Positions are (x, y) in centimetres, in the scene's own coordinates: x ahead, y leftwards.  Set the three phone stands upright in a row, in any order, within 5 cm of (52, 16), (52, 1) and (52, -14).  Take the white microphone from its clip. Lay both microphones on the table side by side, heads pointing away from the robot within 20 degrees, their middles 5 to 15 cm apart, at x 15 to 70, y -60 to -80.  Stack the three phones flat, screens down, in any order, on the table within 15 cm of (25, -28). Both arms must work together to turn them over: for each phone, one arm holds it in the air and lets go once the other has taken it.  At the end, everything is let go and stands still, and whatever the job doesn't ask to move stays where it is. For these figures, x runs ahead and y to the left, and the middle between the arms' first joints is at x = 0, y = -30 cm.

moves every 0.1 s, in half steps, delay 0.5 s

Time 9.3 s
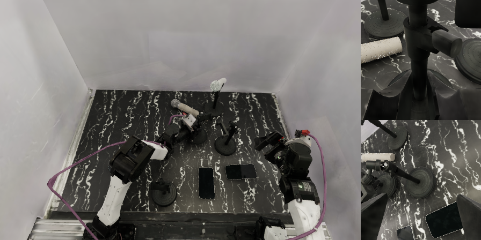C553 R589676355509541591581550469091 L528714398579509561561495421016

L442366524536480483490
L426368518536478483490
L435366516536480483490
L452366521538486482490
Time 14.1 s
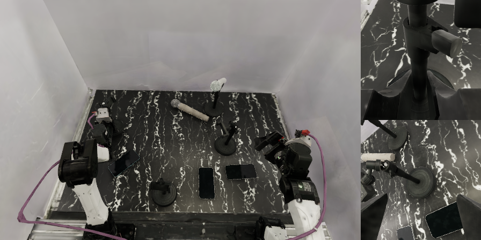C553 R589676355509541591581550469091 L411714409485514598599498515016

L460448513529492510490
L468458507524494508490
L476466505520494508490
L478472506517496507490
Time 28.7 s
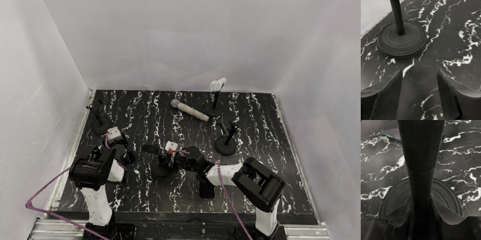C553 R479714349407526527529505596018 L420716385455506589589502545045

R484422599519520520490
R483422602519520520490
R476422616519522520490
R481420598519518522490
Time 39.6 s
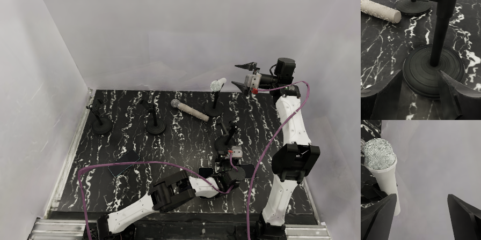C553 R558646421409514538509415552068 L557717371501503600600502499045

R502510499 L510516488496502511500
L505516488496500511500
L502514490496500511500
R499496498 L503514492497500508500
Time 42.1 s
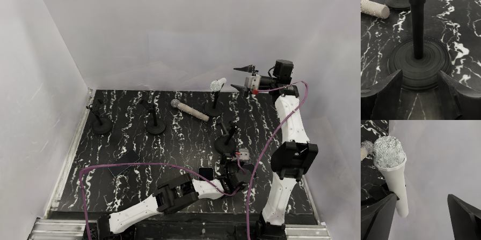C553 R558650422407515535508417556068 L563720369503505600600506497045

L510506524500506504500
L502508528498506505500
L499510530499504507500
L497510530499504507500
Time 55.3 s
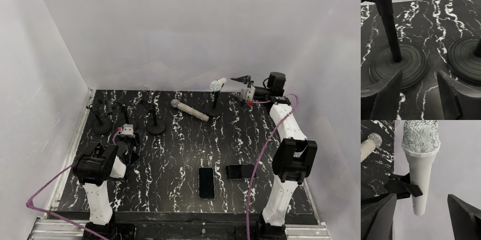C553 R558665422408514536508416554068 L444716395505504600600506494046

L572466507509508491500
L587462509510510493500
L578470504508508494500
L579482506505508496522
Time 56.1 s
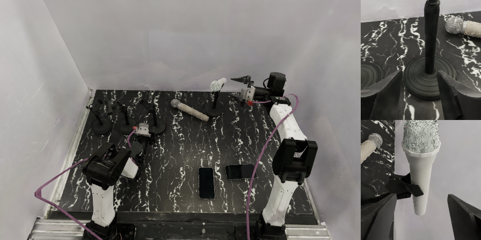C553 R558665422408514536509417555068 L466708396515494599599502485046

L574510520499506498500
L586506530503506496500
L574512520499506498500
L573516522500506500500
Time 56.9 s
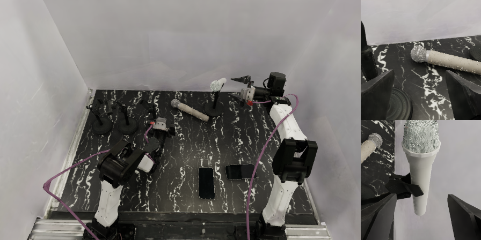C553 R558665422408514536509417555068 L488699403521480596598497478067

L580522523498508505500
L594522530501510506500
L581528521495510509500
L584530517495510512500
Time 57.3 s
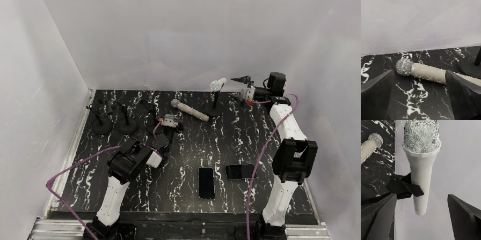C553 R558665422408514536509417555068 L498697409522473594597494476067

L587530518495512513500
L601524524499514512500
L587534515495514513500
L595538512494516516500
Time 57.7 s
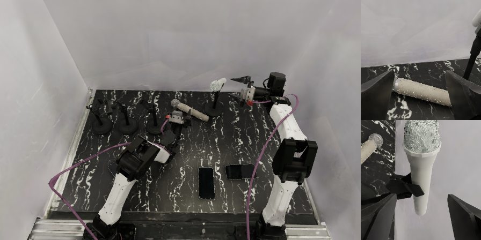C553 R558665422408514536509417555068 L508694414523466591596492473067

L594536510495516518500
L598528514497518517500
L594532510495518518500
L580540504492516520500
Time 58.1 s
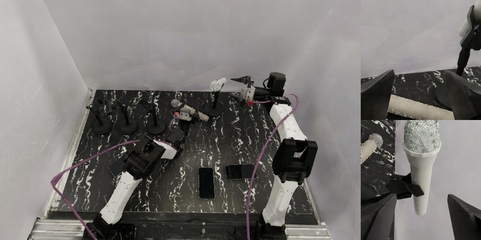C553 R558665422408514536509417555068 L517691418525460588595491469067

L570542502492514520500
L564544500491512518500
L562542499491512518500
L559542498491512518500
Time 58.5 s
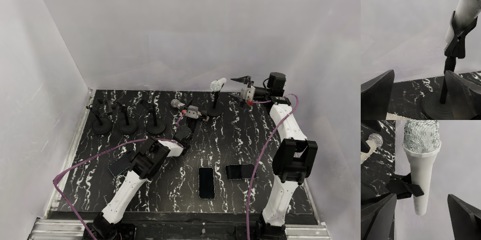C553 R558665422408514536509417555068 L527689422528456585593492465067

L556542497491512518500
L556540495493512517500
L556540495491512518500
L556542495491510518500
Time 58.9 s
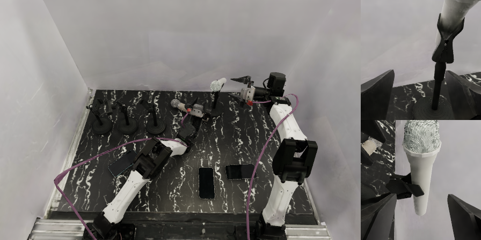C553 R558665422408514536509417555068 L532688423531455584592493462067

L550542493491510518500
L543542492490508516500
L539546492490508516500
L536544491490508516500
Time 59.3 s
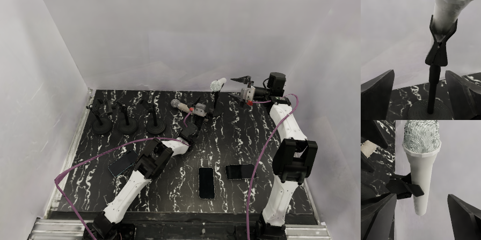C553 R558665422408514536509417555068 L536687424533454582592494460067

L534544492490508516500
L534542492490508516500
L532540493489506514500
L524534495492506511500
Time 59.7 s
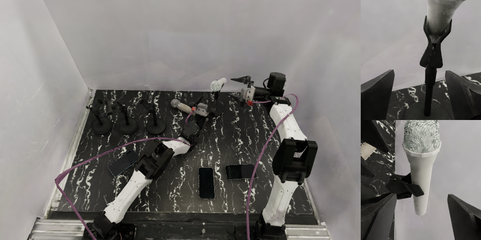C553 R558665422408514536509417555068 L538687424534453582591495459067

L513522498495502507500
L501508502
L494496505
L493490503
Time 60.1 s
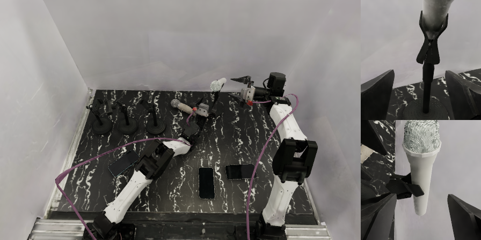C553 R558665422408514536509417555068 L540689424537456582591497458067

L493490503
L495490503
L495490503
L496490500
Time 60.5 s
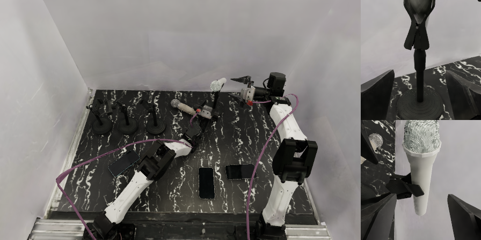C553 R558665422408514536509417555068 L543694423541461582590500456067

L496492500
L497494499
L497494499
R489502505 L497494499
R478506510 L497494499
R459510520500498500500 L497494499
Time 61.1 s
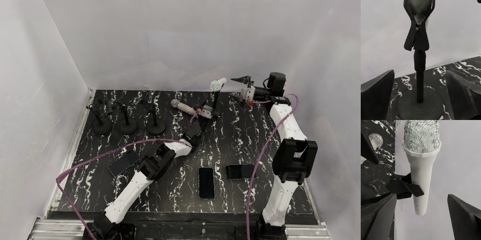C553 R558665422408514536509417555068 L543694423541460582590500456067

R444512527 L497496499
R438516532 L498496501
R438520528
R458516523
R470510521
R475506521
R472506520
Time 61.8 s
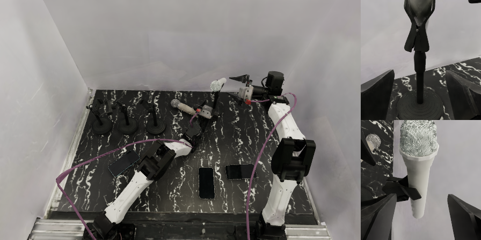C553 R555665423407514535508417554068 L543693423541460582590500456067

R469510519
R468512516
R468512516
R472512516
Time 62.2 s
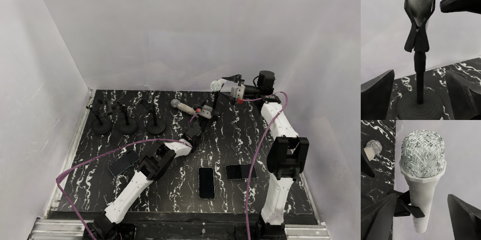C553 R549667425407514534508417555068 L543693423540460582590499456067

R478510515
R482508513
R486508511
R487506511
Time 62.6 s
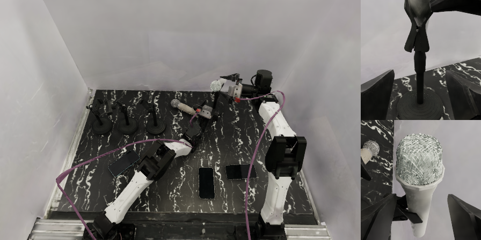C553 R546667427407514535508417555068 L543693423540460582590499456067

R486508509
R486508509
R487508506
R491506504
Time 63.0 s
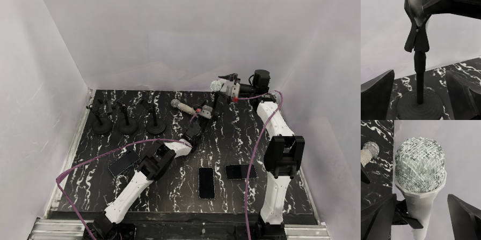C553 R545668427407515535508417555068 L543693423540460582590499456067

hold
hold
hold
hold
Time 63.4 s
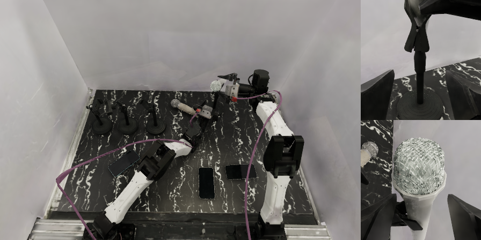C553 R544668428408515535508417555068 L543693423540460582590499456067

hold
R502500499500498500460
R502500499500498500460
R502500499500498500460
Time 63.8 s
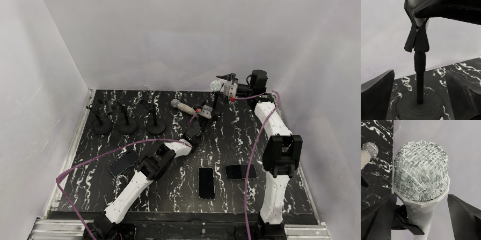C553 R543669429408514536508417555068 L543693423540460582590499456067

R499500498500498500462
R499500498500498500462
R499500498500498500462
L503496507500502500500
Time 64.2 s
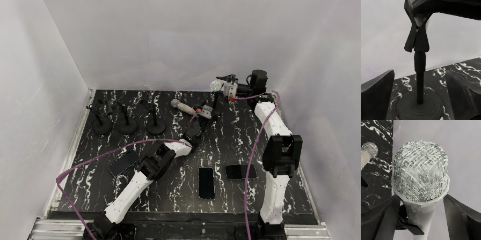C553 R543668429408514536508417555048 L543693423540460582590499456067

L505492515500504500500
L513488527
L518496533498508501500
L518516538495508504500
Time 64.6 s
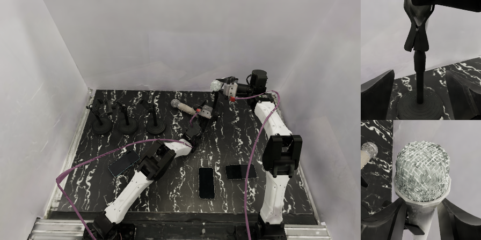C553 R543668429408514536508417555038 L543693423541460582590500456067

L516546537491508509500
L511570532487508511500
L511570528487506511500
L512562525489506510500
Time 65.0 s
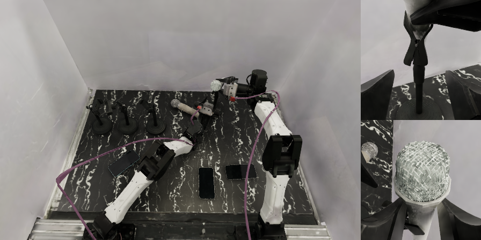C553 R543668429408515535508417555038 L545686425539456581590498456067

L513548523492506506500
L511544523492506506500
L510546524492506506500
L507552523490504507500
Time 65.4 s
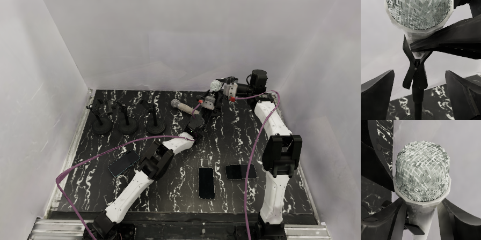C553 R543669429408515535508417555038 L546682429540455580589498454067

L504558518490504507500
L503562514491504509500
L503560510492504506500
L501556511494504505500
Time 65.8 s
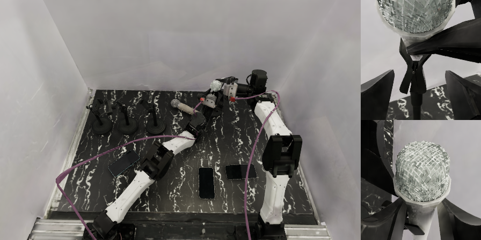C553 R543669429407515535508417555038 L548681431541455579589498454067

L500554509494504505500
L500548509494504505500
L500532504495502504500
L501512502
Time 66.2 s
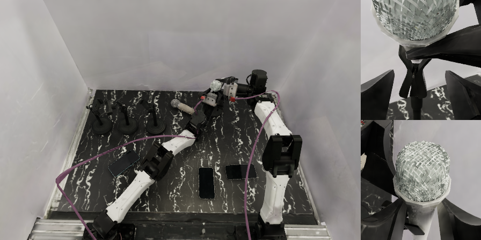C553 R543669429407515535508417555038 L549681432541456580588499453067

hold
L503502496
L503502496
hold
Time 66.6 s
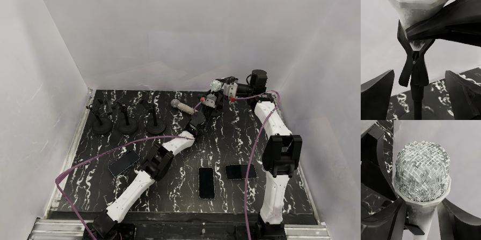C553 R543669429407515535508417555038 L549687433543459580588499452067

hold
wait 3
L501494497
L499492498
L499492498
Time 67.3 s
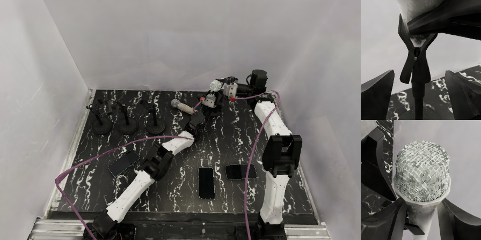C553 R543669429407515535508417555038 L549688434544460580588500452067

L498490501501500497460
L498488501501500497460
L497488499501500497460
L503484496504502498467
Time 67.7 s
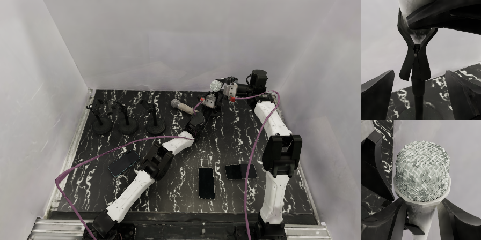C553 R543669429407515535508417555038 L549689434544461581588500452067

L501484497504500498470
L497484499504498500475
L497484499504498500475
L496484500504498500475
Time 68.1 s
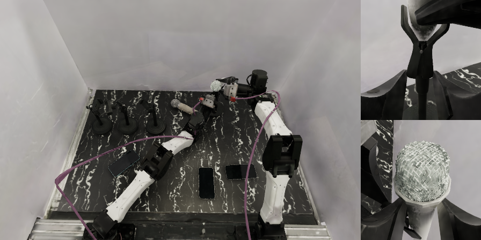C553 R543669429407514535508417555038 L548690435543462581588499453032

L497484499
L497484499
L497486499
L497486499
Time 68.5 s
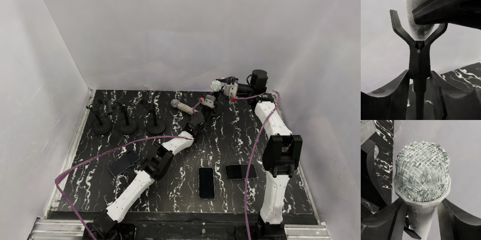C553 R543669429407514535508417555038 L548690434544462581588499452026

L497486499
L497486499
L497486499
L497486499
L497486499
L497486499
L499488498
L499488498
L499488498
L500488500
L500488500
L500488500
L500490500
L500488500
L499488498
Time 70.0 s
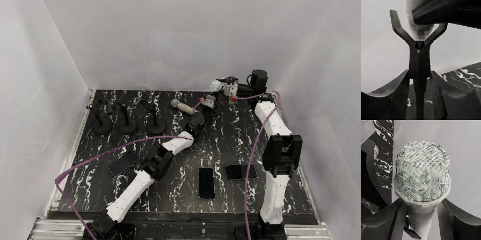C553 R543668429407514535508417555038 L548690434544462581588499453026

L499490498
R499490494502502499490 L499490498
R499480489504502500490 L500490500
R496456478509502500490 L500490500
R493434463513502500490 L501490497
R490412452518500500490 L501490497
R485388443521498501490 L502492499
R479378439526494503490 L498494501
R478372437528492502490 L496506506
R476388445526490503490 L495522509491500500490
R475400452524490504490 L493532512487498502490
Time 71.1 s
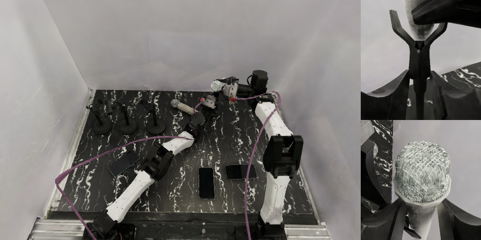C553 R544668428408515537509417555038 L549690434544461581588501453026

R475408457524488504490 L492538515487496504490
R475410457524488504490 L492540515487496504490
R475408457524486504490 L492538515487496504490
R474406455524486504490 L492536515488496503490
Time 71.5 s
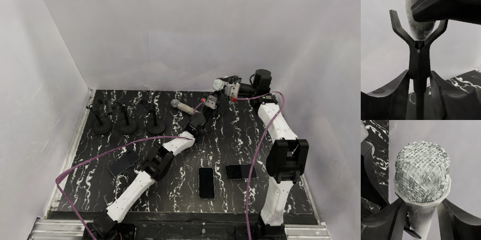C553 R545662425410515540510416553038 L550684431545455577587501450026

R475408457524486504490 L492534515488496503490
R482420467525488501490 L493522508494498501490
R504476494511498499490 L501486493507502497490
R517540525493506499490 L509486487507504497490
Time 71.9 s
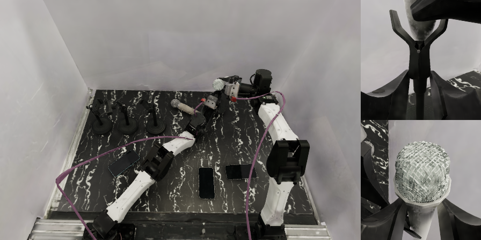C553 R545662425410515541510416554038 L550684431545455577586501450026

R519568540483510497490 L511486486507506497490
R518566538483510497490 L512488488507506497490
R518554531486510498490 L512486488507504497490
R516530519490508498490 L510486488505504497490
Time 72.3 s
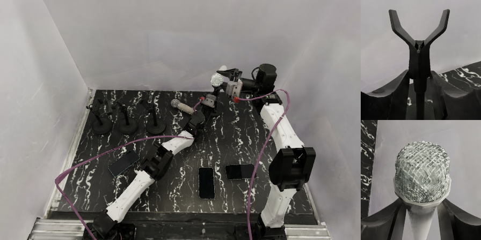C553 R538643415406507533508409540038 L548690435543463582588499453026

R512504507497506499490 L508486489505504497490
R504494500 L507486492505504497490
R501492497 L505488493505504497490
R498492496 L505488493505502497490
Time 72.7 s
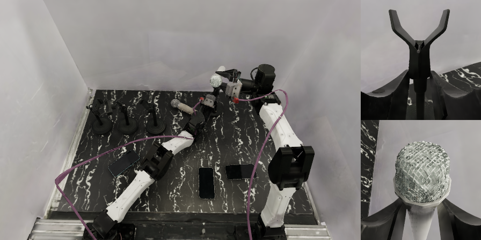C553 R538647417406508532507410542038 L548690435543463582588499453026

R498492496 L504488494505502497490
R498492496 L503488496
R498492496 L501488497
R498492496 L501488497
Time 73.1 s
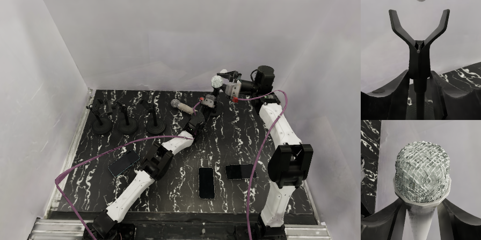C553 R540651419407510536508411545038 L548690435543462582588499453026

R498492496 L499488498
R498492496 L499488498
R498492496 L499488498
R498492496 L499490498
R498492496 L499490498
R498492496 L500488500
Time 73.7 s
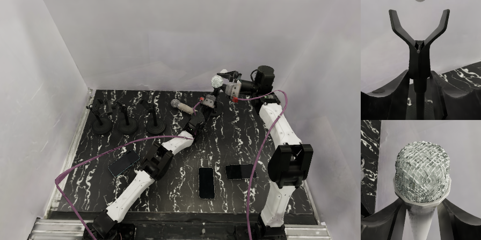C553 R540651419407510536508411545038 L548690434544462582588499453026

R498492496 L500488500
R498492496 L500490500
R498494496
R498494496
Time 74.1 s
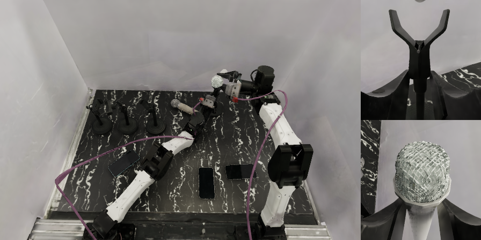C553 R540651419407510536508411545038 L548690434543461581588499453026

R498494496
R514494491 L500502500498500501540
R527494487 L500502500498500501540
R553498476497502499490 L500504500498500501540
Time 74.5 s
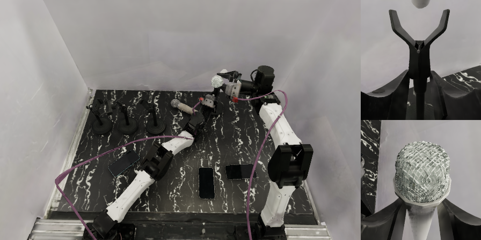C553 R540651419407510536508411545038 L548689434543460581588499453026

R578510469493506499490 L503528507490500507528
R584522468488508499490 L509556514481500516525
R570532475478514500490 L510560515479500517517
R550538480468520502490 L510560515481500516500
R531546487459528502490 L503560501481500516500
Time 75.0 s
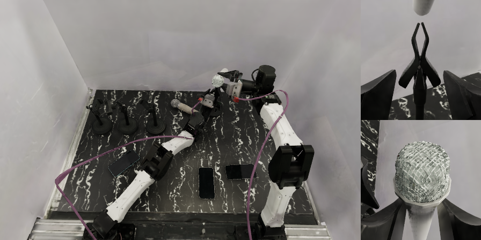C553 R542649418407509536508410544038 L547683433541453578588498452064

R528552493452536501490 L495554489484500512500
R531554500448542503490 L481546465488500508500
R531558500445544502490 L470516443
R530560501446544504490 L462496423497504490500
